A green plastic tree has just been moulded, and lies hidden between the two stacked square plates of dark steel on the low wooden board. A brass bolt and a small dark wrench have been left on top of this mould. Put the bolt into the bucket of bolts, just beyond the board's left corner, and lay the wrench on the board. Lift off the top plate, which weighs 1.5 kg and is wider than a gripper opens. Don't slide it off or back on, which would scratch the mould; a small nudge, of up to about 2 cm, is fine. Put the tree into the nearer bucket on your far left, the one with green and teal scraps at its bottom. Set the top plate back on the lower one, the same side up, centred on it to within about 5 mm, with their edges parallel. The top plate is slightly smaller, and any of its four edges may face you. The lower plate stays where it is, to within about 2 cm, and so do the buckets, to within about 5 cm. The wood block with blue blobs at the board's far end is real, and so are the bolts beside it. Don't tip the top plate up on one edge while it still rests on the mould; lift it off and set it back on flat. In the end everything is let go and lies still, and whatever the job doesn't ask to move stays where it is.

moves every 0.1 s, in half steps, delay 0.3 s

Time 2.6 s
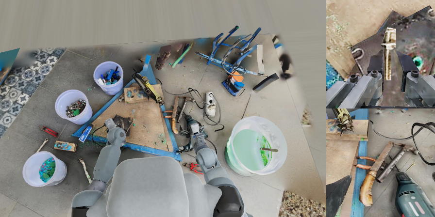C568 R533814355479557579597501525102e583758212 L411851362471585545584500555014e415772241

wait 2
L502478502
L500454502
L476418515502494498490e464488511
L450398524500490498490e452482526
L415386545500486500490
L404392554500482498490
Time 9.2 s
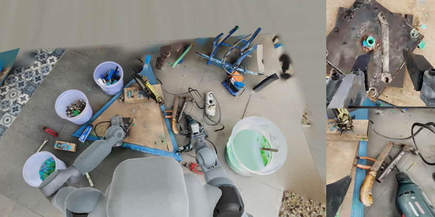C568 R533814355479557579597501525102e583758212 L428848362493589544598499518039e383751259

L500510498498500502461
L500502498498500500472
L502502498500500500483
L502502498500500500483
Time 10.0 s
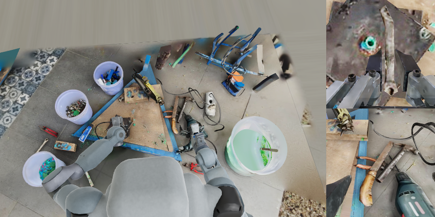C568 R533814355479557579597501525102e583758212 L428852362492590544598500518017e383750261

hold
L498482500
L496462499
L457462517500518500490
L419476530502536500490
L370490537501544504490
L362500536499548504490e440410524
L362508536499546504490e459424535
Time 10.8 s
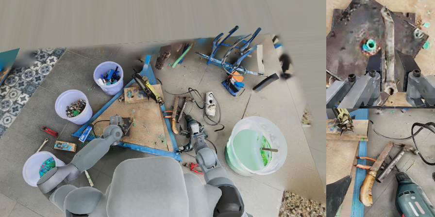C568 R533814355479557579597501525102e583758212 L422846364500590544600498504017e377744262

L362512536499546504490
L408542522499524504490
L442566512
L496566499
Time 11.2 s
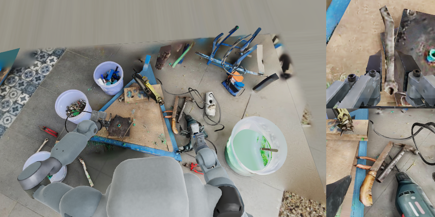C568 R533814355479557579597501525102e583758212 L400848371517589542594498467017e369732266

L499548496
L490520501500500500515
L496508501500500500515
L500502502500500500514
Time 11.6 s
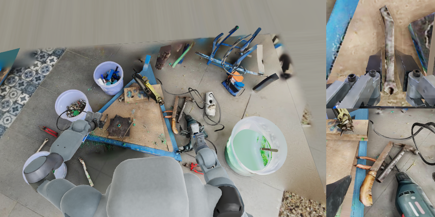C568 R533814355479557579597501525102e583758212 L394858372515590542594499466017e372734271

L502500502500500500505
hold
hold
hold
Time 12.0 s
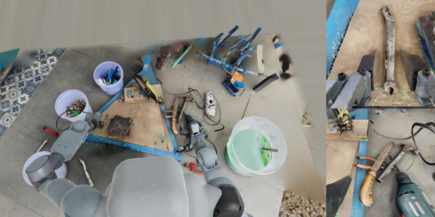C568 R533814355479557579597501525102e582758212 L393859372516590541594499466031e373735271

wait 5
R480506499496502501460
R462512499491504505460
R419520501483508510460
R395530502476512513465
R367530502476512517478e414550555
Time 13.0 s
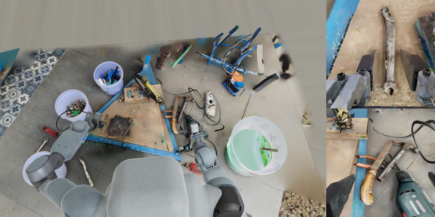C568 R528817355481561577598504522069e576762215 L393859372516590541594499466031e373735271

R365534502474514517488e423542564
R359536501473512519500
R357536501475512521500
R363540500475512519500
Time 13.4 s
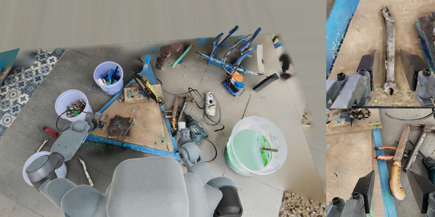C568 R504824354481573566598518509042e559770223 L393859372516590541594499466031e373735271

R361540500475512521500e434516572
R363540500475514523500e475514598 L500480500503506496500
R370540503477512519500 L500462500505510491500
R369542501479510519500 L508434497509518481533
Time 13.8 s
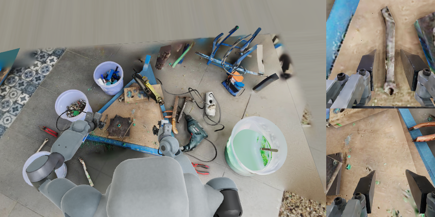C568 R479830354475579555595532496041e546774235 L393859372516590541594499466031e372734271

R367542501479512521500e494496620 L521422493512526473533
R377540502481512522500e498488623 L555444483510530471524
R390538506485510518500 L580476472508530473508
R421532504490506513500 L579496470505524478500
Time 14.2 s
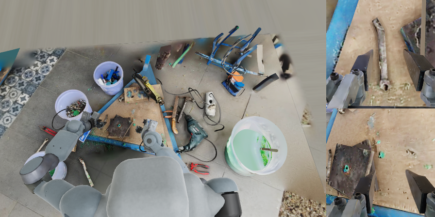C568 R452838353466583545586547479041e542775255 L397848372533584543588489454057e369730269

R443524501493502507500e496480574 L554502475502516484500
R473514503e502486545 L522502487501506492500
R497506506 L505504495
R504504503
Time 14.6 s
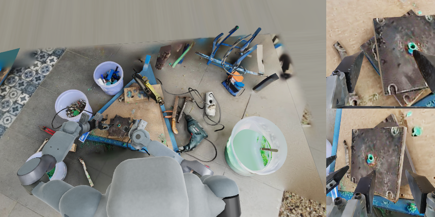C568 R433843354458582539578554469041e541772273 L411844367553575539576478439064e369729268

hold
hold
hold
hold
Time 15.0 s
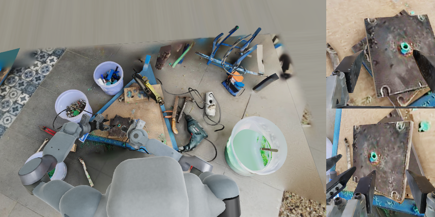C568 R433844354459582539579554470041e541771277 L412845367554575539576478439064e369731268

hold
R498516500 L502516500
R496534501 L504532499
R496542501 L507542493
R496540503 L507542491
R491522505 L508526489
R489506505 L511512489
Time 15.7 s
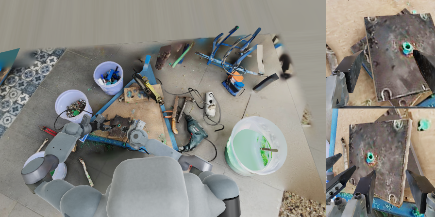C568 R433849354459582539578554470041e540770279 L413849367554574540576478439064e371732269

R485488508504498503500 L517502490498502498500
R481482508503498504500 L522500487498504498500
R477474509505498507500 L530500484497506496500
R468464512505498509500e501488524 L543500481497508494500
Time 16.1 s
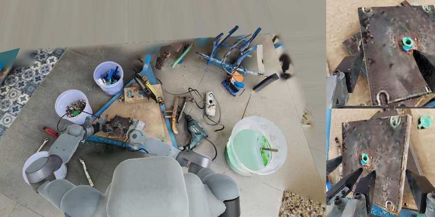C568 R431851355459582540579554470041e540768284 L414852366554574540576478439065e372735270

R462456515507498511500e502486531 L549498480497510492500
R455448518509496511500 L555496479497510490500
R455448518509496511500 L557496479497510490500
R453442520508498513500 L559492482497510490500
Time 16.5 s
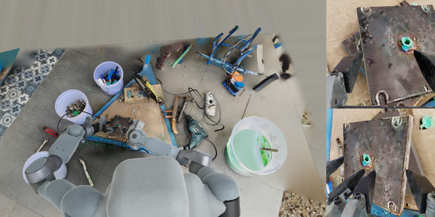C568 R431851355459582540578554470042e541767286 L414852365554574539576478439067e372734269

R451434520508498513500 L561486484497510490500
R451426520508498513500e502484533 L561478484497510490500
R453420520508496513507e505482537 L559468484497510490507
R455426522511494511500 L558474486499510490500
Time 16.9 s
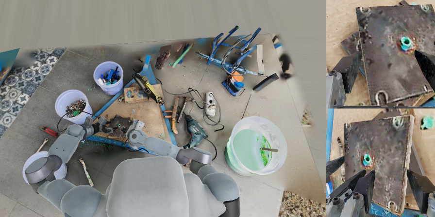C568 R431851355459582540578554470044e542766288 L415852365554574539576477439068e372734269

R453438522509496511500 L560484486499510490500
R453446518509498511500 L561492482497508490500
R453446518508498513500 L559492482497508490500
R452446516508496513500 L559494482497510490500
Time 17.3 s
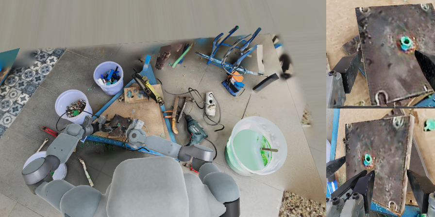C568 R431847356459582540578554470044e544765291 L415849366554574539576478438068e371732268

R452446516508496513500 L559494482497510490500
R452446516508496513500 L559494482497510490500
R452446516508496513500 L559494482497510490500
R452446516508496513500 L559494482497510490500
R453448516508496513500 L563494480497510490500
R455448516506496513500 L565492480497508490500
R459448517506494513500 L573492479497506490500
R463446517508492513500 L577490480498506488500
R469444522508492513500e516484530 L583486481498506488500
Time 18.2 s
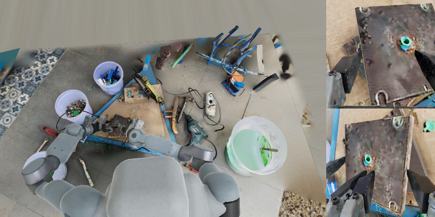C568 R431848356458582539579554470044e545765291 L415849365553575540576478439068e370732268

R469442520508490513500e520480533 L585484481498504488500
R473440523510488513500 L591484480500500488500
R475440521508486515500 L594484478498500488500
R480442517506484513500 L600486475498500488500
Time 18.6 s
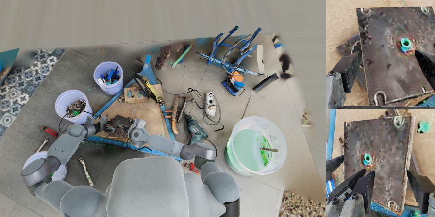C568 R434848356457582538580554473044e548764293 L418848365552575541578477442069e370732267

R481440520508484513500 L602484479498500488500
R481442520508484515500 L606484480498498486500
R482442518508484515500 L608484478500496486500
R484444516506482515500 L610484478500496486500
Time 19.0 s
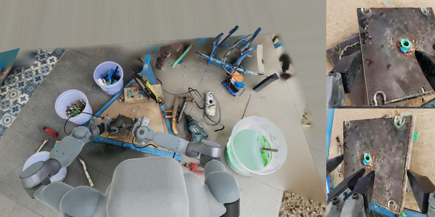C568 R441848357454582534582554480044e556761296 L424848365548575546583478449069e369733264

R484444514506482515500e533476525 L614482479498496486500
R486444516506482515500 L615480481498496488500
R488446515506480515500 L621478482500496486500
R486448512506482515500 L621478482500496486500e522534489
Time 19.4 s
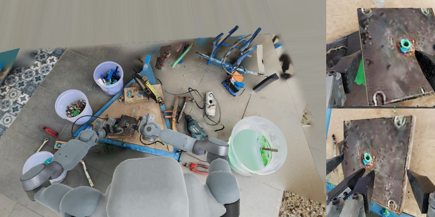C568 R448847357451582529583554487044e563759297 L430848364544574550587477457069e370735262

R487448510504482515500 L621478484500496486500e524538489
R483448510504480515500 L621476486500496484500
R481448510504482517500 L621474488502494484500
R479450507504482517500 L618474489502496486500
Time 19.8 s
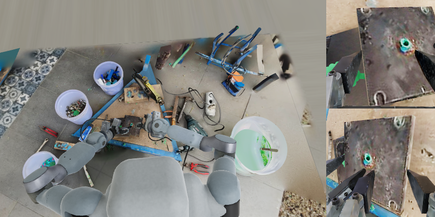C568 R457847359448582523584554498044e571754300 L439848364537575555592478467069e372739259

R481454506502484514500 L621472488502498484500
R477454507502484514500 L618470489502498484500
R473454506504484515500 L614470491502498484500
R471456504502486514500 L612472493502500484500
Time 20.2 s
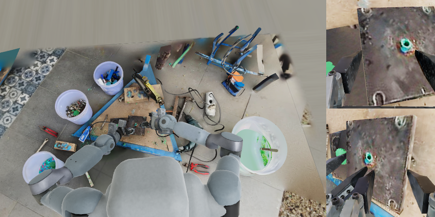C568 R464847360445582518583555506045e577751302 L446848363531575559595479477069e375744258

R467458502502488516500 L610474492502500484500
R462464501502488516500 L604480494502500484500
R458470498500490516500e493484523 L602484493502502484500
R448466497500494516500e491482525 L592480494502506484500
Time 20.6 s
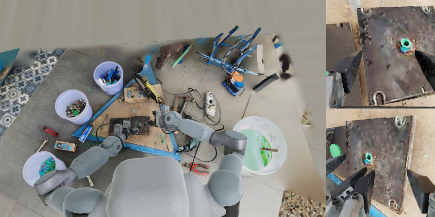C568 R469847361444582515583555512045e579748303 L451848363527575561596479483069e378747258

R444464497502494516500 L587482497502508484500
R438464494502492516500 L583486499504506484500
R441468492500494516500 L585486497504506486500
R437468492500494516500 L581488495502508486500
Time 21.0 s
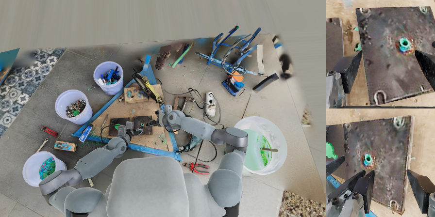C568 R473850362444582513583555515045e580745305 L454850363526574562597478486069e381750258

R431470491500494516500e479492519 L577490496502508486500
R429466489500494516500e479490521 L575488496502510486500
R429462489500494516500 L575484496504510486500
R427460490500496518500 L575480498504510486500
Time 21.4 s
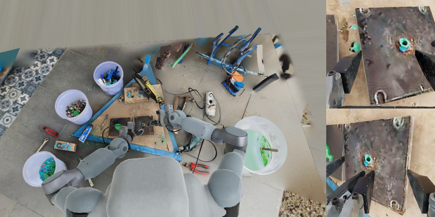C568 R474852363444582513583554515045e580745306 L455853363525574562597477488069e383751258

R427458490500496518500 L573478498504508486500
R427456488500496518500 L575476498502508486500
R429454489500496516500 L575476498502510486500
R429454489500496516500 L575474498502510486500
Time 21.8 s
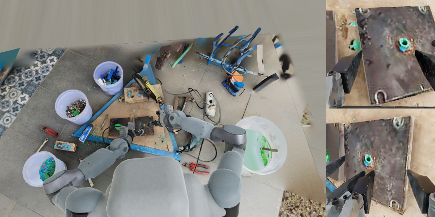C568 R474854363444582513583554516045e579744308 L455854363526574562597477487069e383752258

R427454488500496516500 L575474498504510486500
R427454488498494516500 L575474498504508486500e516514500
R427454486498494518500 L575474498504508486500
R427454488500496518500 L575472500502508486500
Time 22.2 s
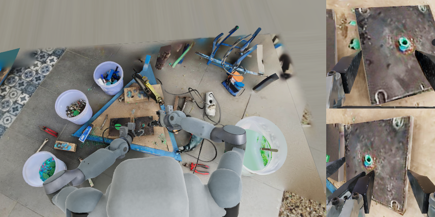C568 R474854363444582513583554516045e579744308 L455854362526574562596477487069e384752258

R427454490500496518500 L575472500502510488500
R427454488500496516500 L575472500504510486500
R427454486500496516500 L574470502504508486500
R427454486500496516500 L574470502504508486500
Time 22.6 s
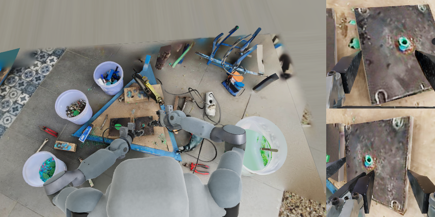C568 R474854363444582513583554516045e579744308 L455854362526575562597477487069e384753257

R427454484500494518500 L575472500504508486500
R427454484498494518500 L575472500504510486500
R425460484498494518500 L575478500504510486500
R425466486498496518500 L575484500504510486500
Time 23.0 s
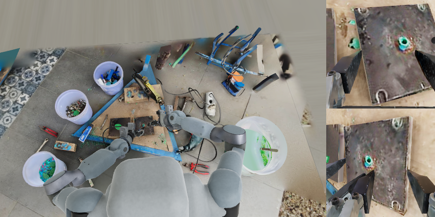C568 R474854363444582513583554516045e579744308 L456854362526574562597477487069e384753258

R429470487500496516500 L573486500502508488500
R434472483500496514500 L571486497502508488500
R446476483498496512500 L561486496502508488500
R456482482499496510500e488492513 L551492493501506490500
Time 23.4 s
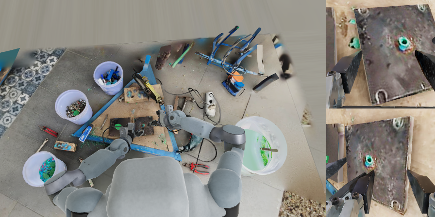C568 R474855363444582513582554515045e578744308 L455856362525574562597478487069e384753258

R468490484497496508500e490490513 L537496493499506494500
R482498485497496504500 L525502491499504496500
R491504489498498500500 L513506494498502498500
R501510490498500498500 L501508494498500500500
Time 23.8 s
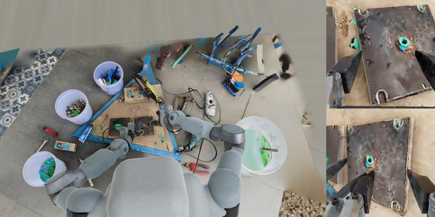C568 R474855364443581513582555516044e578743309 L455856363525574562597477487069e385753258

R507508491 L497508494
R513508494 L491506495
R515506496 L488504496
R512504498 L488504498
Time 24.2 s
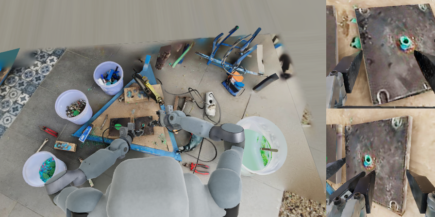C568 R474856363444582513582555515042e578743309 L455857362526574562597477487066e385753258

R508502497e503488508 L492502499
R504502497e503486510 L492502499
R504500499 L494500499
hold
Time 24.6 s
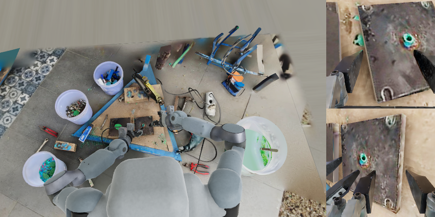C568 R476856363444582512582555515042e578742309 L453857362526574561596477487066e384753258

hold
hold
hold
hold
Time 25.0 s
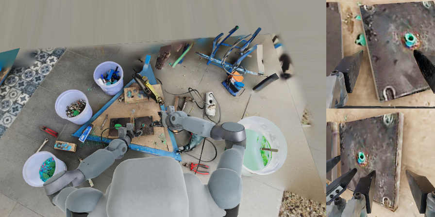C568 R477856362444582512582555515042e579741310 L453857362526575561596477487066e383752257

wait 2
L498478500
L494456499
L483450504499484504500
L475458505497466506500
L480472499493456505500
L478482501491450505500
L475488503490446503500
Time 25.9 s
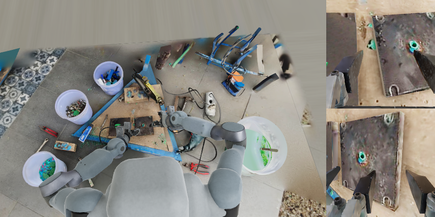C568 R477856362444582512582555515042e579741310 L446849362512577563598481504066e384753256

L471490504490446503500e565548498
L469490506490446503500e570546503
L465494503490444503500
L461494503488444500500
